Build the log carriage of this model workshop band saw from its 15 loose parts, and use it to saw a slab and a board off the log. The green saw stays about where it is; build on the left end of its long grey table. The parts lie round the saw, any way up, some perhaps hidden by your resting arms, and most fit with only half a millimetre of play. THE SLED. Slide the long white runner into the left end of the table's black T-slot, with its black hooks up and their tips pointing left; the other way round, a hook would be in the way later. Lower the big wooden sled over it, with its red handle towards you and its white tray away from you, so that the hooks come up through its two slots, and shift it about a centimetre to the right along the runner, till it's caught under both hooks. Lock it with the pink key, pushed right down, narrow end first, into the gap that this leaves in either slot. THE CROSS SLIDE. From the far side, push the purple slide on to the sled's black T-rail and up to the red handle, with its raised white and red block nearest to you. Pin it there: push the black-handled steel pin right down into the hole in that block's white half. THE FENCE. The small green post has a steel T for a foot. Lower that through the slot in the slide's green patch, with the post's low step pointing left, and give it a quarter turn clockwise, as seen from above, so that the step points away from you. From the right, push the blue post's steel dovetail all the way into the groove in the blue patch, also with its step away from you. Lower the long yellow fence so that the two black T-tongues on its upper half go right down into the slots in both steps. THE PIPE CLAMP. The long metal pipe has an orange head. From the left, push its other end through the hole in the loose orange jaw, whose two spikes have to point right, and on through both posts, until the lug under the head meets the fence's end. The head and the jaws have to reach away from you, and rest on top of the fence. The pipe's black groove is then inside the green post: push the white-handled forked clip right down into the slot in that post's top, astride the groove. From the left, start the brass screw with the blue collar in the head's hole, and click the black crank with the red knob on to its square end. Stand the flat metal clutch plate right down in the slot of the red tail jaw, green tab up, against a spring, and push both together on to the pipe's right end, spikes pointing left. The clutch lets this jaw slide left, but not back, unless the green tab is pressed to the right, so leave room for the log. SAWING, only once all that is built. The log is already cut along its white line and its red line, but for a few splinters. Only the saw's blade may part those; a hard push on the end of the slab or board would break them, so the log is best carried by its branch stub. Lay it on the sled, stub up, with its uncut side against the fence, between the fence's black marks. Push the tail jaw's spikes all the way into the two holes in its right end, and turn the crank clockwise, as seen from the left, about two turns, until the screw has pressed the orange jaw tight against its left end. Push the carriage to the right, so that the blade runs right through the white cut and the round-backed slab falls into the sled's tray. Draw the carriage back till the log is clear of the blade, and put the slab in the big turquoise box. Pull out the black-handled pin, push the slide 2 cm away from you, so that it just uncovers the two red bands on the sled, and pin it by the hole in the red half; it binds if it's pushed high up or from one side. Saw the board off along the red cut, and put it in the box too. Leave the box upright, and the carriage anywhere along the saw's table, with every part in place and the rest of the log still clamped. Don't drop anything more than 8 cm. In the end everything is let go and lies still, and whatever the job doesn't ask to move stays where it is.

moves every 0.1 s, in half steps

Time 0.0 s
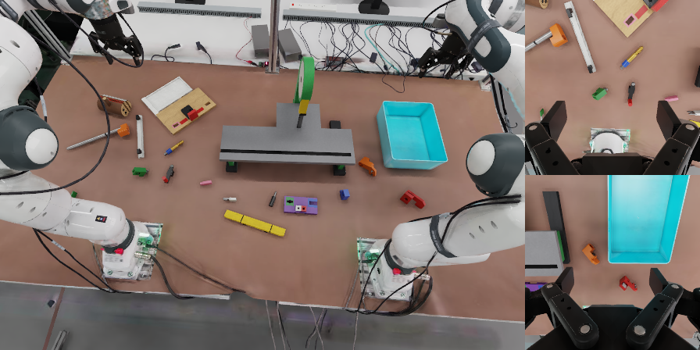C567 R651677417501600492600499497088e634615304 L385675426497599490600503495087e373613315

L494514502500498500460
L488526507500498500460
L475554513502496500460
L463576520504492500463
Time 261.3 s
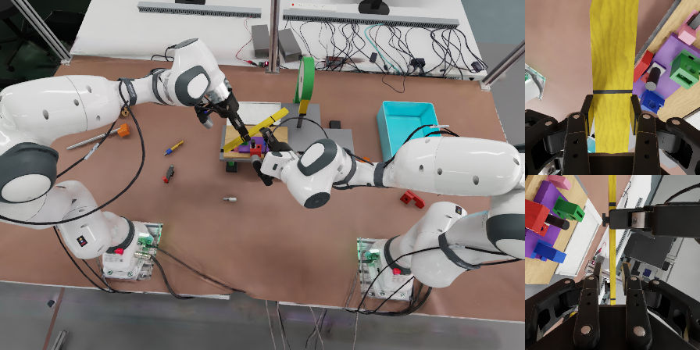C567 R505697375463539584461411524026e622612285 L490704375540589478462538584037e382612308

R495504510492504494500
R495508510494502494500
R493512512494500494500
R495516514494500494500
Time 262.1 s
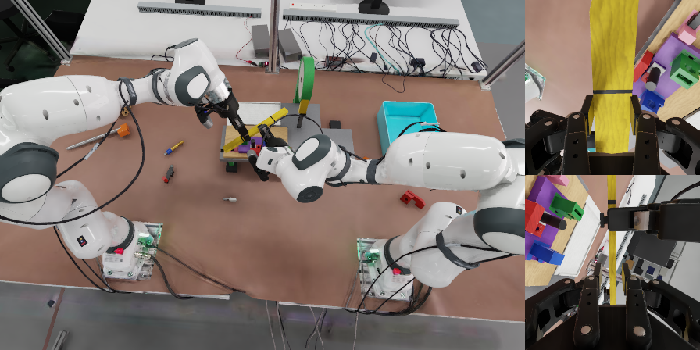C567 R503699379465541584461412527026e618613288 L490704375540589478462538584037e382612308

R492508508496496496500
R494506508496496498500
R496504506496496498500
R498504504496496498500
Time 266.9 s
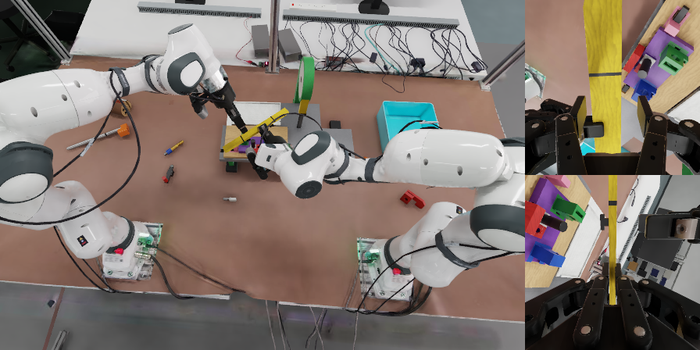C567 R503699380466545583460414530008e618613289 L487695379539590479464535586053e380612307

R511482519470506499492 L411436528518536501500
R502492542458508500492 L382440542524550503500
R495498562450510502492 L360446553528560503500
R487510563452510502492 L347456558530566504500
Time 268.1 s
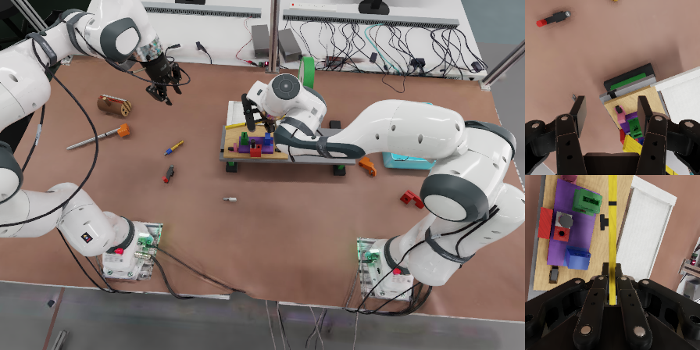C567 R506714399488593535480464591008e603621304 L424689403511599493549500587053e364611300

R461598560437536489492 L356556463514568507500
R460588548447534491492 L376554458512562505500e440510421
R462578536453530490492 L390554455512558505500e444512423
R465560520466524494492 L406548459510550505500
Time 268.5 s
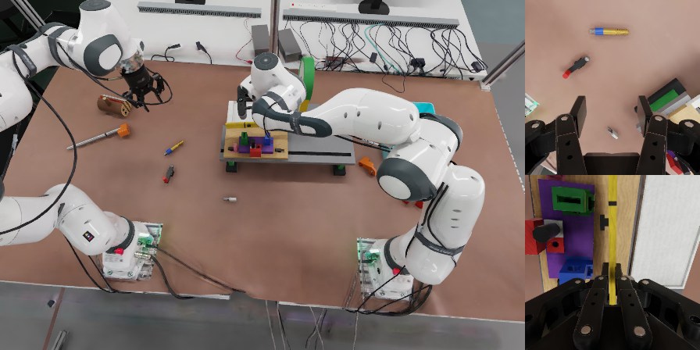C567 R504727404500599510495490599008e591633317 L405697400504600496572500569053e358612293

R466546508474520497492 L420544458510544505500
R471532489484514501492 L438536461508538502500
R477522473490508502492 L448530465506532500500
R485512471492504504492 L460524470504522498500
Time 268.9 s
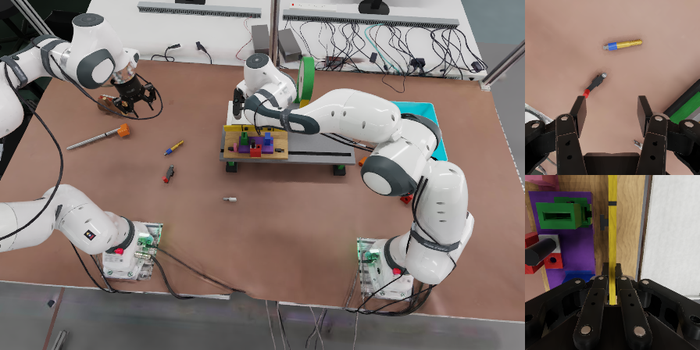C567 R501733404503600503501497600008e586640322 L395702398500600499582501557053e354613288

R489506471494504504492 L469518474504514498500
R495504478494504504492 L479512479504510496500
R497502484496504504492 L487506481504508496500
R499498488496504504492 L491504482502508496500
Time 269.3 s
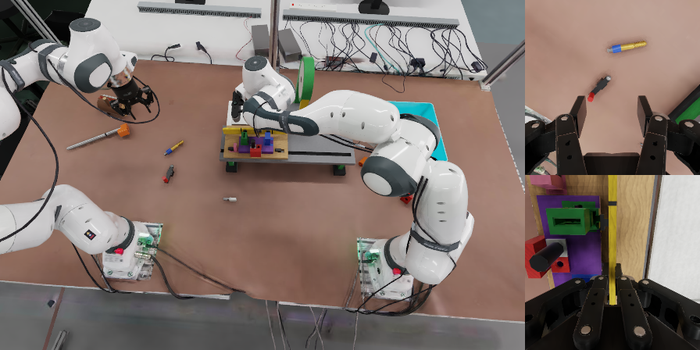C567 R501734402503600502501498600008e586640322 L393703397499600499583501556053e353613286

R498496490496504504492 L491502482502508496500
R498496490496502504492 L491502482502508496500
R498496490496502504492 L491502482502508496500
R498496490496502504492 L491502482502508496500
R498496490496502504492 L491502482502508496500
R498496490496502504492 L493502484502506496500
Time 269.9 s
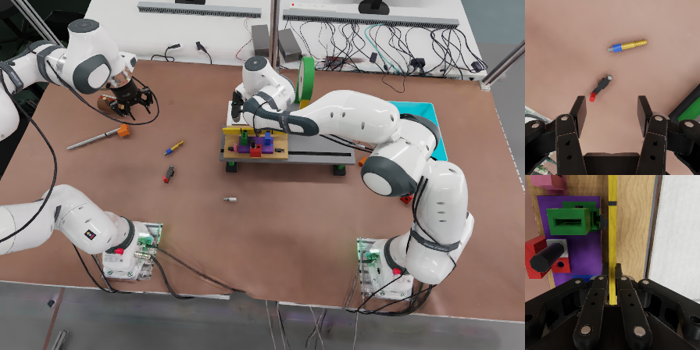C567 R500734401503600502501498600008e586640322 L393703396500600499585500553053e352614285

R498496492496502504492 L495502488
R500496494 L498500494
R502496496
R504498498
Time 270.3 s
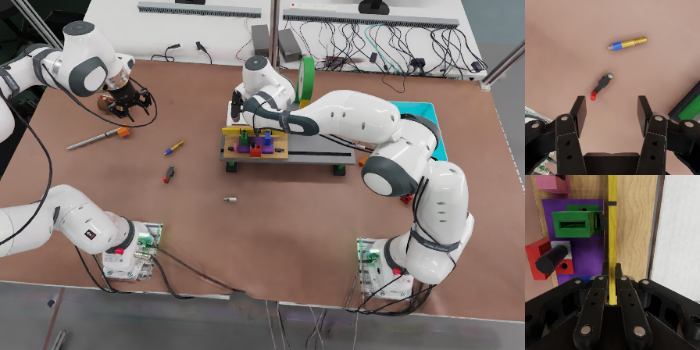C567 R500734401502600501502499600008e586639322 L392703394501600500585499553053e350614283

hold
hold
hold
hold
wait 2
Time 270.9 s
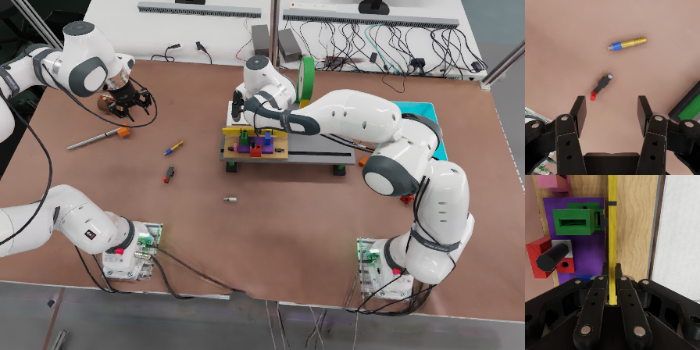C567 R500734400502600500502500600008e586639322 L392703395502600500585499552053e350614283

hold
hold
hold
hold
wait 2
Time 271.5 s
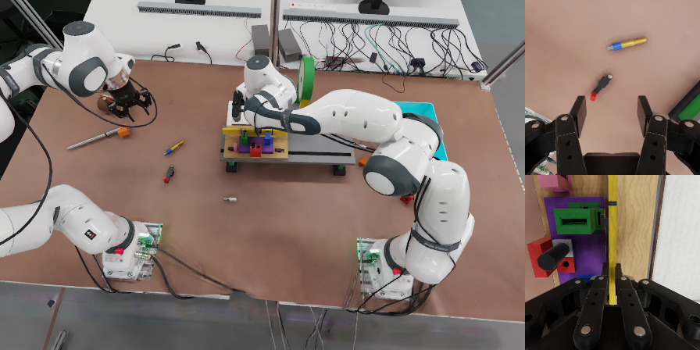C567 R500734400501600500502500600008e587639322 L392703395502600500585499552053e350614283

R498502498
R496504494
R496504494
R498502494
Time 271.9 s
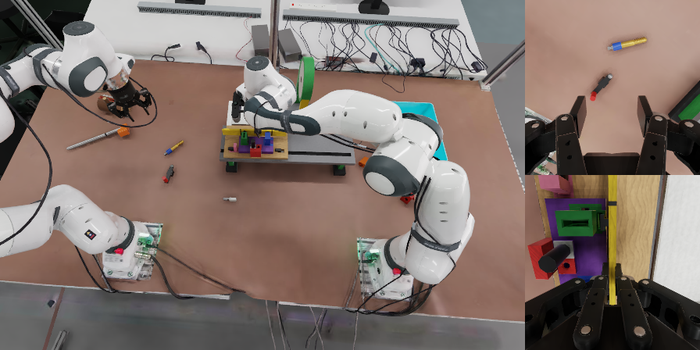C567 R500734400501600500502500600008e587639321 L392703395502600500585499552053e350614283

hold
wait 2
R500498494
R499498488
R500500490
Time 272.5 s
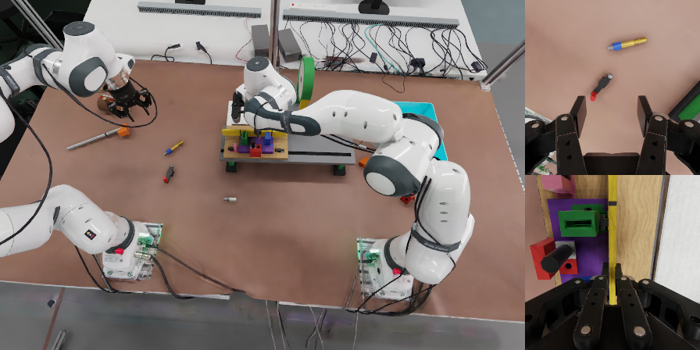C567 R500734399501600500502500600008e587638321 L392703395501600500585499552053e350614283

R500502492
R500508496
R500510496
R500514496
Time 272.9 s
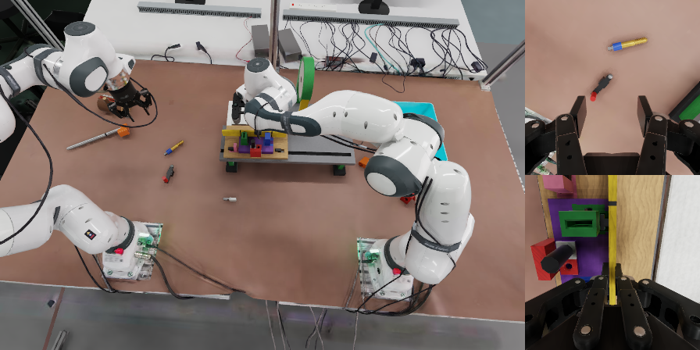C567 R500735399501600500502500600008e587638321 L392704395501600500585499552053e351614284

R500516496
R500518498
R500520498
R500516498
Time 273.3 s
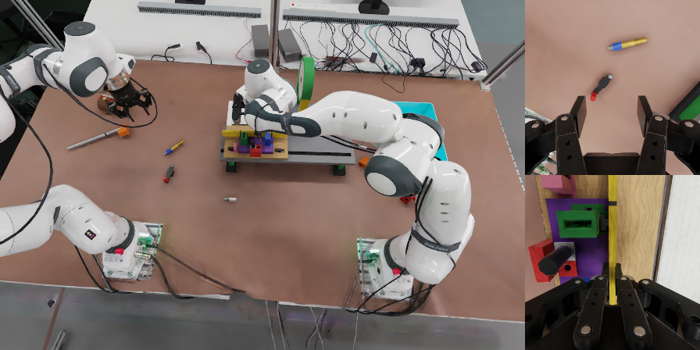C567 R500736399500600501502499600008e587638321 L392704395501600500585499552053e351614284

R500514498
R500512498
R500512498
R500510498
R500510498
R500510498
R498508498
R498508498
R498508498
R498508498
R498506498
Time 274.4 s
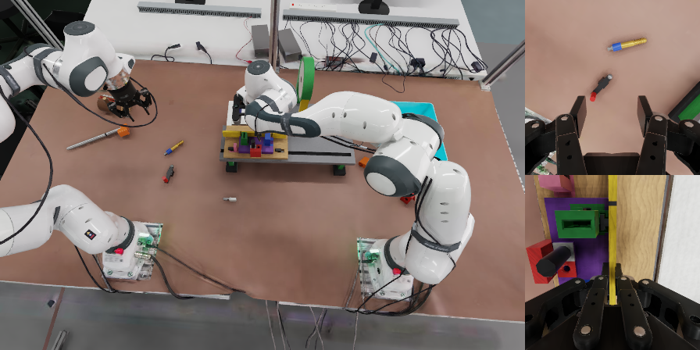C567 R500737399500600501502499600008e587638321 L392703395501600500585499552053e351614284

R498506498
R498504498
R498504498
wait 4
R498504498
R498506498
R498510500
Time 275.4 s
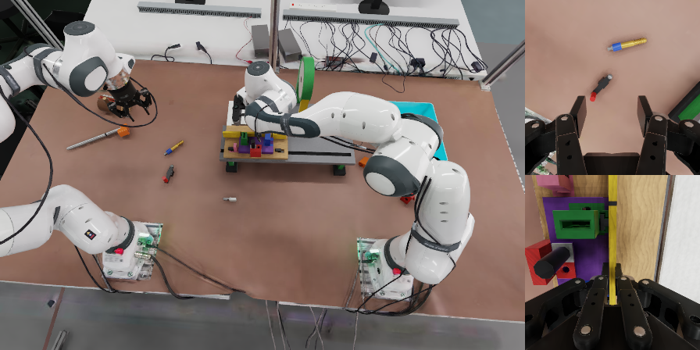C567 R500738399501600500503500600008e587639321 L392703395501600500585499552053e351614284

R498512500
R498512500
R498512500
R498506500
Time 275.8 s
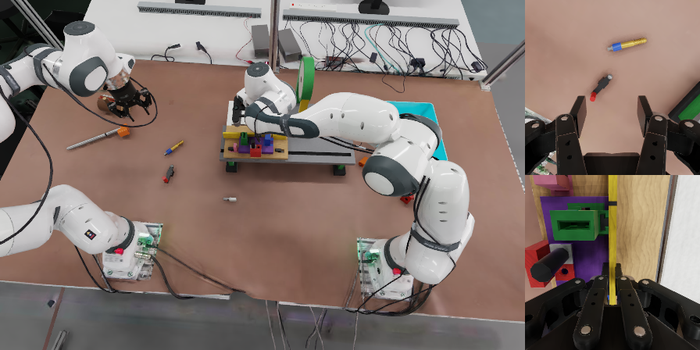C567 R500739399501600500502500600008e586639322 L392703395501600500585499552053e351614284

R498506500
R498506500
R498506500
R498506500
R498506500
R498506500
R498506500
R498506500
R498506500
R498506500
R498506500
R498506500
R500502500502500500514
R500500500500500500512
R500500500500500500512
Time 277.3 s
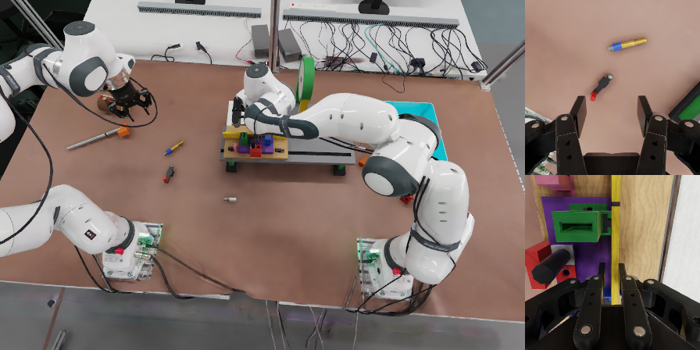C567 R500740398502600500502500600019e586639321 L392703395501600500585499552053e351614284

R502496504
R505484512
R505476512
R505468512
R505458512
R505452512
R506448510
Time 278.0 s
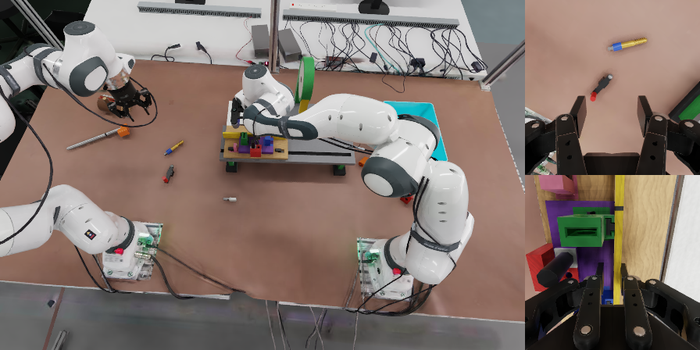C567 R499739397502600500502500600020e586639321 L392703395501600500585499552053e351614284

R508452510
R512458509
R514462509
R514464509
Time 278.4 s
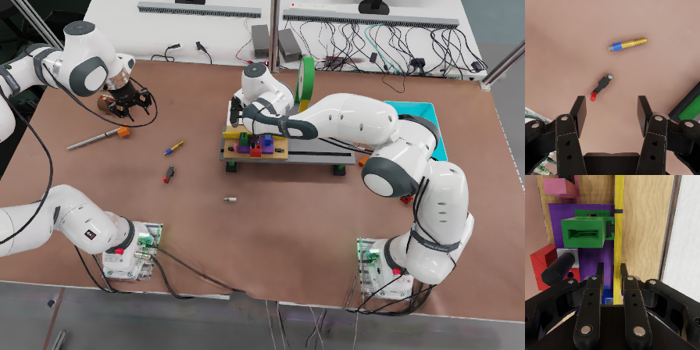C567 R498738397502600500501500600020e586639321 L392703395501600500585499552053e351614284

R514464509
R514464509
R514464509
R514464509
R514468509
R512478509
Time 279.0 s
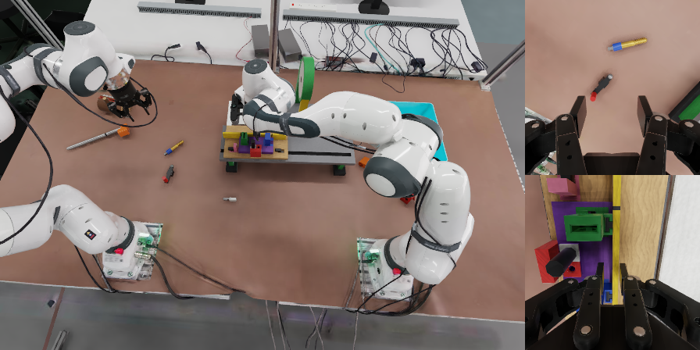C567 R499734398501600501502499600020e586638321 L392703395501600500585499552053e351614284

R508490508
R504500504
R502506502
R502506502
R502506502
R502506502
R502506502
R502506502
R500506502
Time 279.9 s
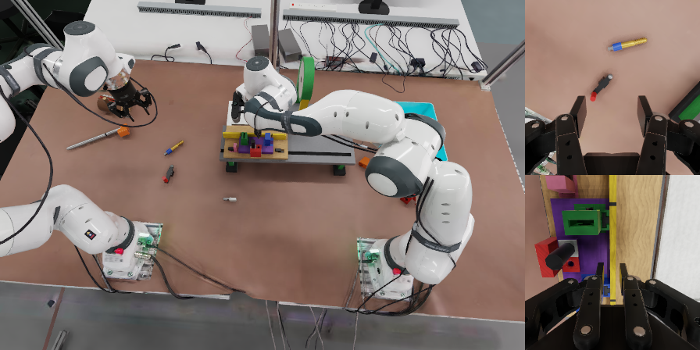C567 R500733399501600501503499600020e587638321 L392703395501600500585499552053e351614284

R500506500
R498506500
R498506498
R498504498
R498490498 L496496508500508500512
R500474498 L493490516498518500512
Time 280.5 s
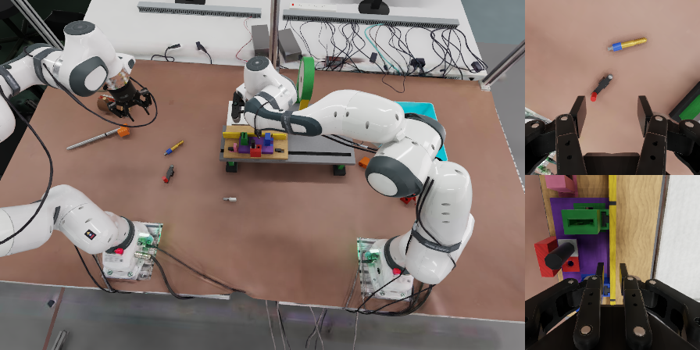C567 R500733398502600500503500600020e587637320 L392703395501600500586499551059e351614284

R506454492498510500529 L484482533498532498511
R511438485498520500529 L476478547496544496500
R528422469498536498527 L469474566496556494500
R542414452498548496515 L468470576494566494500
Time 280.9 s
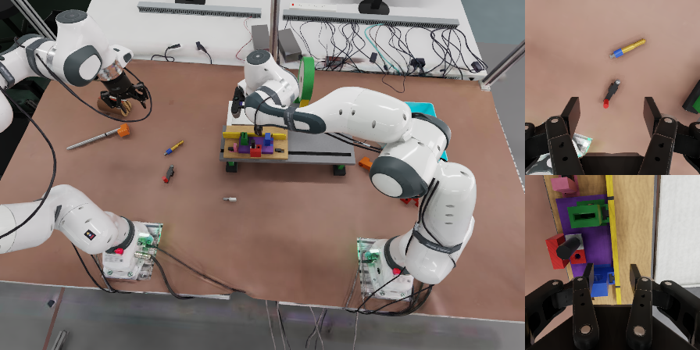C567 R503725397503600499514500599047e590634318 L387700401502600499596499528065e352613288

R564408427496562494500 L466472584494574492500
R583408404496572492500 L464476588492578492500
R600412385496578492500 L458488588492580490500
R612418374498582492500 L452498588494580490500
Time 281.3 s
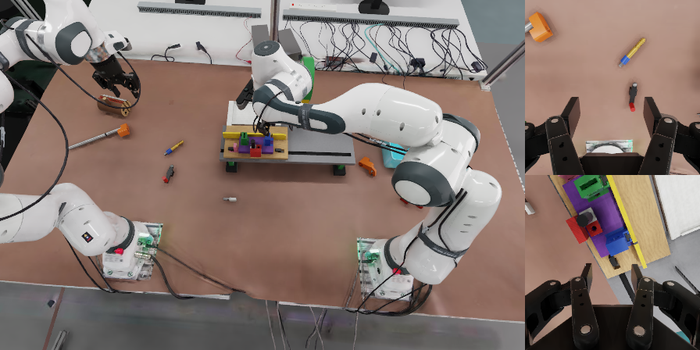C567 R513712386507600496549500587048e598625310 L379696413505600495599495487065e356612299

R620428372498584492500 L446512583494580490500
R624436374498584490500 L442524577496580490500
R630450385498582490500 L439538565496580490500
R633460395500580490500 L439550557498580490500
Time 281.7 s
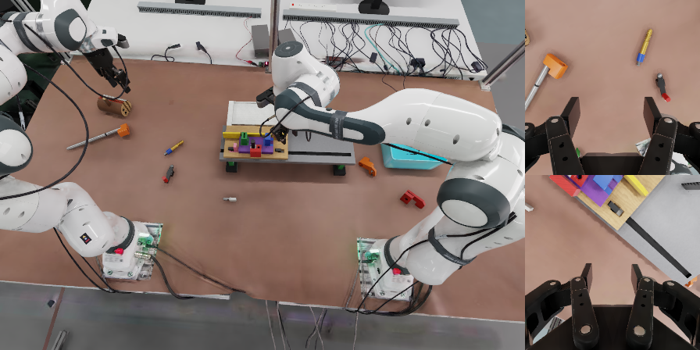C567 R530702370512599492581495559048e612616297 L369700423507599490584489446065e364612311

R638474411501578490500 L438562545498580490500
R642484421501576490500 L438568539497580488500
R653498434503578488500 L438576533499578486500
R662508446505578488500 L433580527501578486500
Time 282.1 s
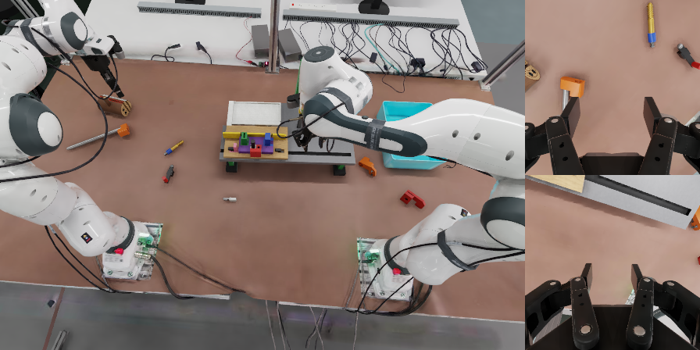C567 R550699359515598486597489522048e627612287 L361710428509598485552482416065e372615321

R668520464507580486500 L433584523503578486500
R673528473507582484500 L435584519503578484500
R671538483509582482500 L439584517505578484500
R670544490509582482500 L441584517505576482500
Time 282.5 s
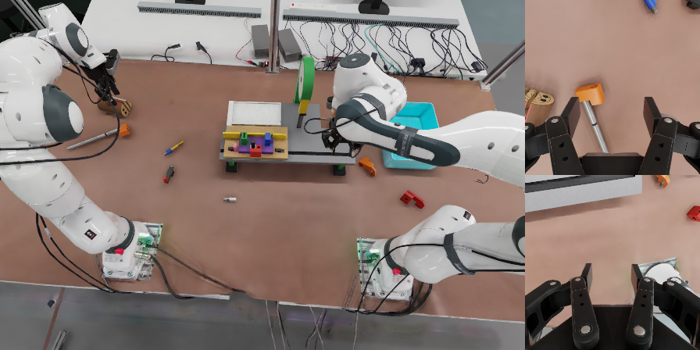C567 R576703356518597482595478479048e638612277 L351723429511597480510479403065e376619332

R666548496511582479500 L443586517505576482500
R664548498511582479500 L445586517505576480500
R660548500513582479500 L445586517507576480500
R658548502513580479500 L445586517507576480500e481540561
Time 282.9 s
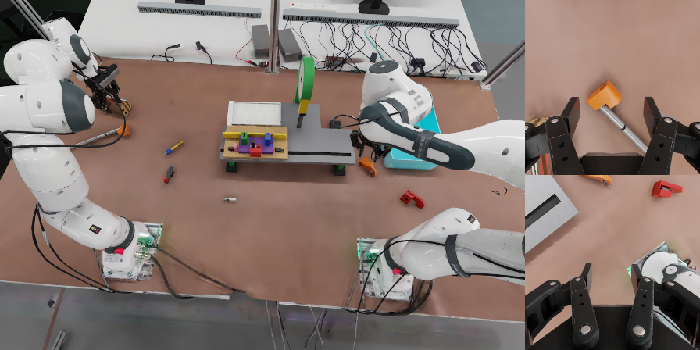C567 R602710356522595476574468441048e642613271 L343737429513596476466482408065e376625342

R654550504515578479500 L447586515509576480500
R651550506517578477500 L451586514509576478500
R639552509519574479500 L463566512509558482500
R629552512519568479500 L473546513507542486500e465518524
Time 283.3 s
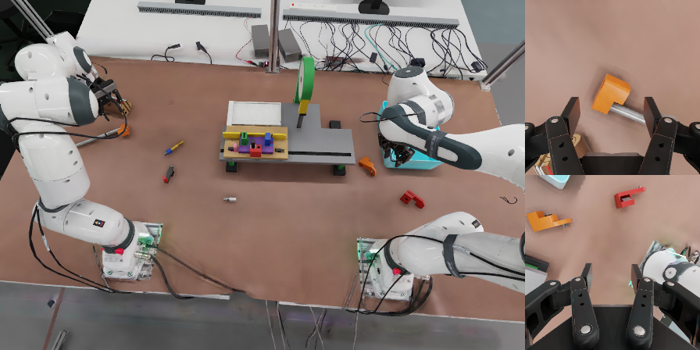C567 R625717356525593472539463416048e642613268 L337751429514595473433489426065e372631350

R611552516517560481500 L483528513508530492500e450506506
R597554523515554481500 L487516513508524494500
R576556530513546483500 L480512507508524494500
R560560539511540483500 L476508503508524494500e411492476
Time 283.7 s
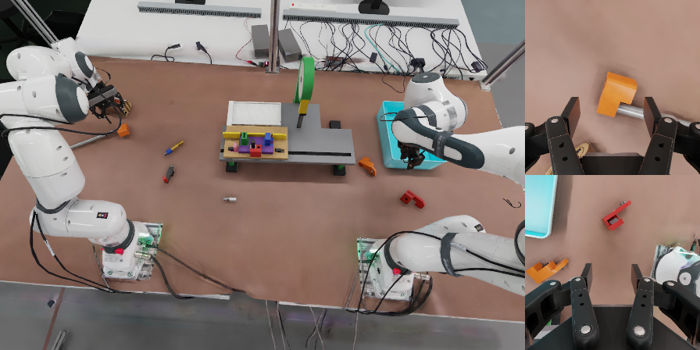C567 R640723357525592471510467406048e641613269 L336757430516595472424493436065e363633352

R540564546509536486500 L478506501508526494500
R529566553509534486500 L480504499510526494500
R509566562509534484500 L482508499510528496500
R495564568509536482500 L486514499508528496500
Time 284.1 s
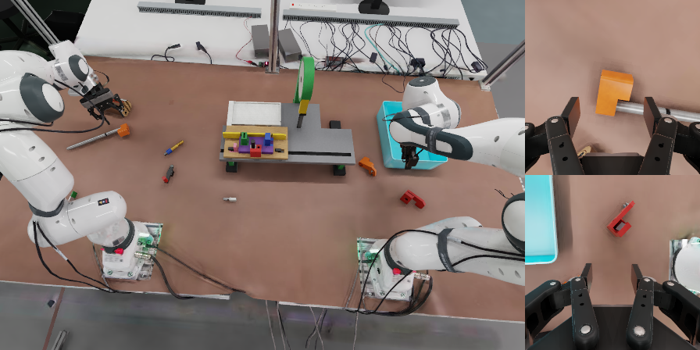C567 R644732362526592470490471405048e637612278 L334759430518594472417499445065e349634349

R470568582509544480500 L490524499508528496500
R446572591511550475500 L494534496506528496500
R423580594513556475500 L498542496506522498500
R405586595513560475500 L502546494506516500500e445522491
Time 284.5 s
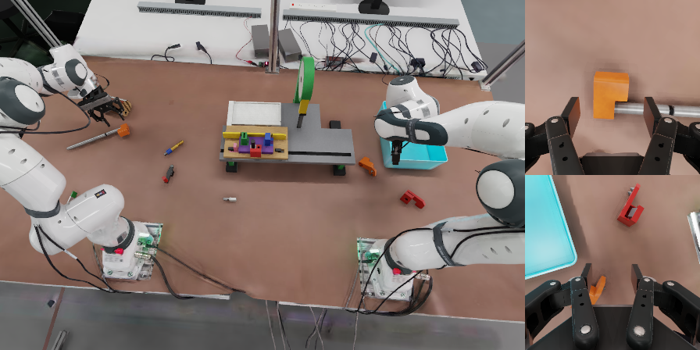C567 R638741372530590468462480409048e631613294 L333763429518594471411503454065e338637347

R406590587513556477500 L504540496504510502500e458518492
R416588578513554477500 L506532494504506504500
R433586563511546481500 L504520496
R449582553511542483500 L502510496502500508500
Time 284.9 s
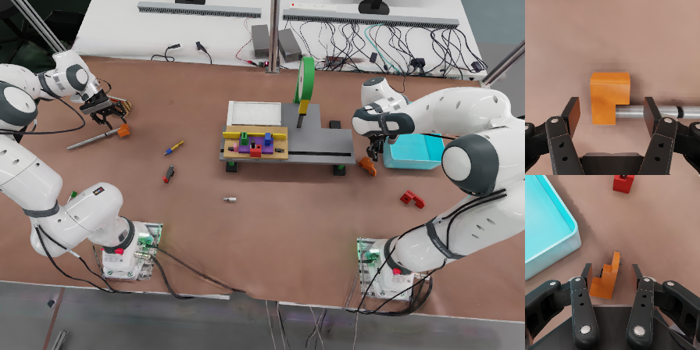C567 R627752380533588465439492422048e623618311 L333768429520594471410506457065e332640347

R466572538509536488500 L504504496502500508500e477502483
R477564525510530492500 L504500496502500508500e473504481
R487556513508520496500 L504500494502496508500
R494552504506512500500 L501504490500496506500
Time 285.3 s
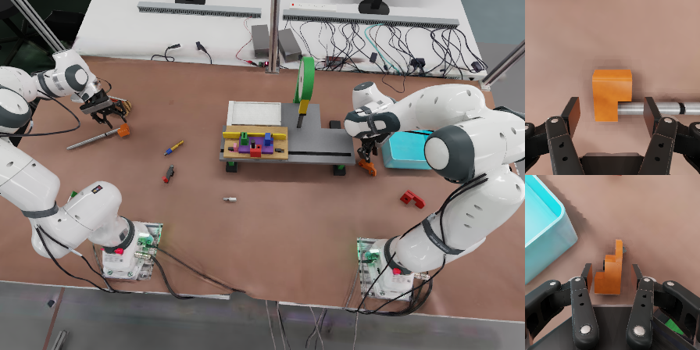C567 R625761382534586463429499430048e619623320 L333768430519594473409506458065e329641345

R496542502504508502500 L501506488498496508500e477506487
R498534500504506502500e476510509 L505504490498498508500e477508487
R496524502504504504500e478506503 L509504490498498508500
R494516502504504504500 L507504490498496506500
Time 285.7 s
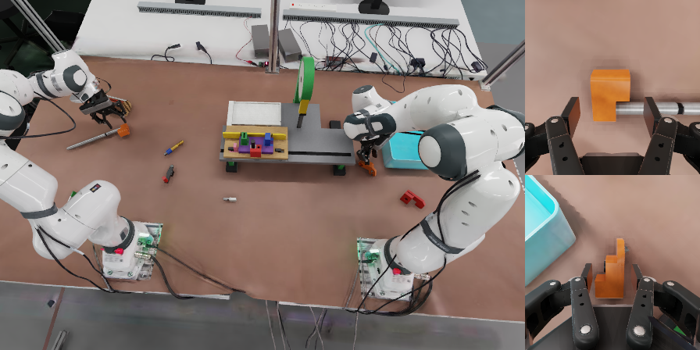C567 R626765382535586463427500432048e618624322 L333768430519594473409506458065e326643344

R490512502 L505504490498496508500
R490510502 L505504490496498508500
R492510502 L506502492498498508500
R492510502 L508502492498498508500
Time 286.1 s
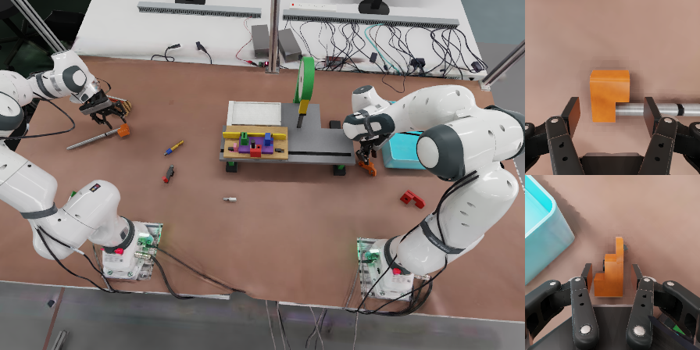C567 R626765382534587463426500433048e617624321 L333768429519594473410507458065e325643343

R494510502 L506502492498498508500
R496508500 L506502492498498508500
R498504500 L506504492498498508500
L506504492498498508500
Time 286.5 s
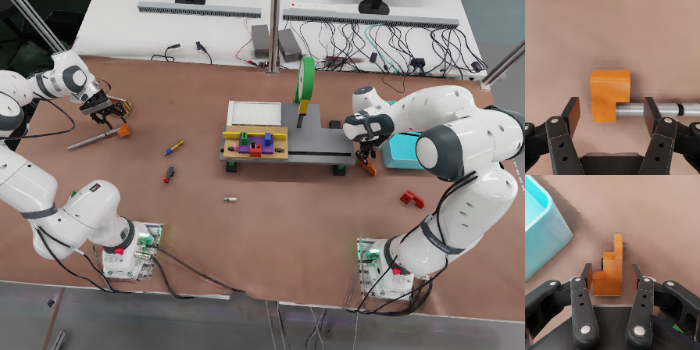C567 R625766382533587464426500433048e617624321 L333768429519594473410507458065e325643343

L506504492498498508500
L506504492498498508500
L506504492498498508500
L506502492498498508500
L506502492
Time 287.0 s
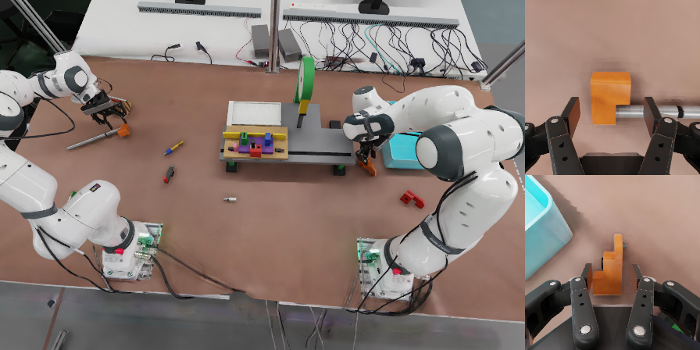C567 R625766382532587464426499432048e617624321 L333768429517594472410504457065e325643344

L502500496
hold
L496498498
L496498498
L496498498
L496498498
L496498498
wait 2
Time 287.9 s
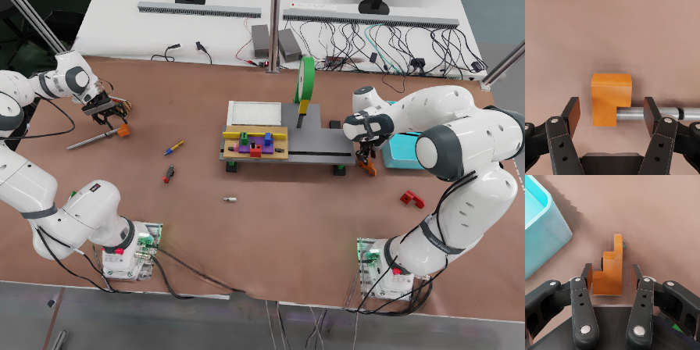C567 R625766382532587464426499432048e616624321 L334769429517595472410503457065e325643344

hold
L498496498
L498496496
L496496496
R500504500 L498498496
R502506500 L498502494
R502510498 L498504494
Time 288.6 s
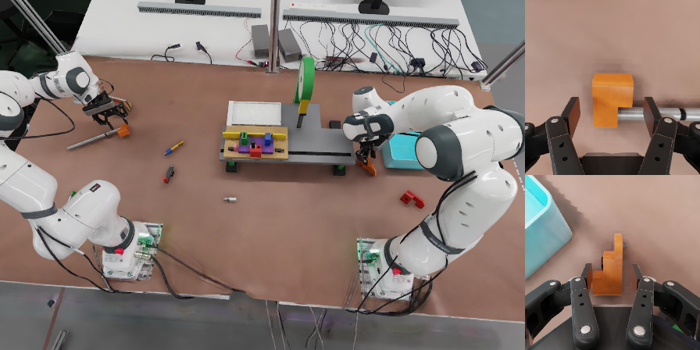C567 R625767382532588464426499432048e616624322 L334769429517595473410503457065e325643343

R504512496 L498506492e480512491
R504512494 L498510492e473516489
R506512494e482504501 L502512494
R506516492e480504499 L508522496
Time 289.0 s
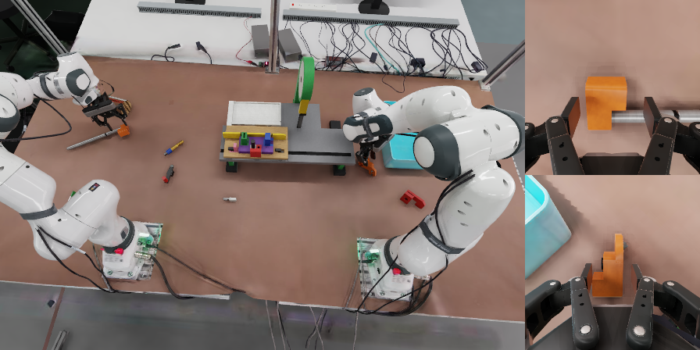C567 R626768382532588464426499433048e615625322 L333769427513595472410500457065e324643342

R507518490 L512530497500500494500
R503516490 L514530501500500494500e464538500
R505518490 L514528503500500494500e460540500
R507518490 L514526505500498492500
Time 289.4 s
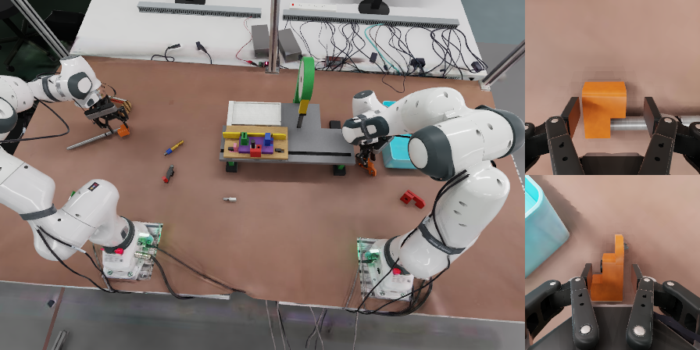C567 R626770381533587464426499432048e613626323 L333772426512595472409500458065e322645342

R508516492e482506501 L512524503500498492500
R507516490e480506499 L508522504500498492500
R507516490 L508518506500498494500
R503514490 L508514508e470532498
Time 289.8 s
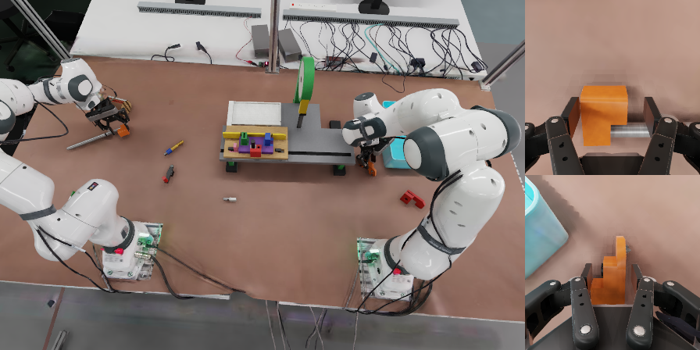C567 R627773380532588464426499432048e611627323 L334775425514595472409500458065e319647341

R503514490 L508510508e468532496
R504510492 L510508507500498494500
R504506494e490502499 L510508503500498492500
R502504496e490502499 L508508502498498494500
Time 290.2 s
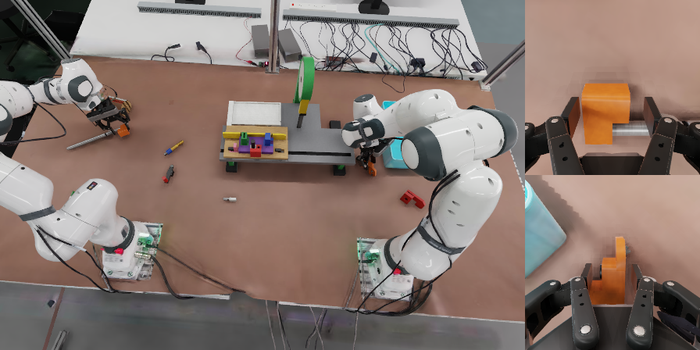C567 R628774380532588464426499432048e610627323 L334775426514595473409501458065e317648341

R502502496 L508506502498498494500
R500502496 L508504504
R500502496 L508504504
R500504496 L508504504
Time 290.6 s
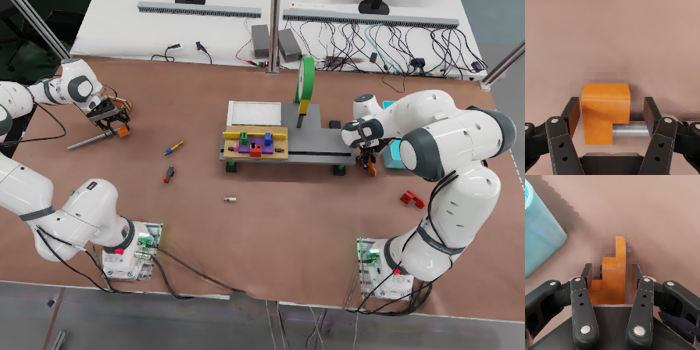C567 R628774380532588464426499432048e609627323 L334775426514595473409501457065e317649341

R502504496 L508506502
R502502496 L506506502
R502502496 L506506504
R500502496 L504504504
R500502496 L504502504
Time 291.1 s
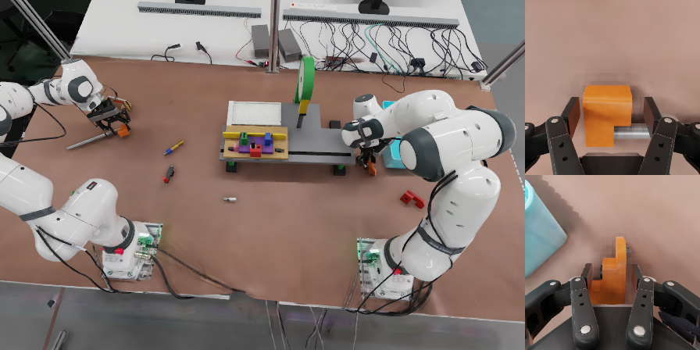C567 R628774380532588464426499432048e609627323 L335776425515595473410502457065e317649341

R500502496 L502502504
R500502496 L502502504
L502502504
L502502504
L502502506
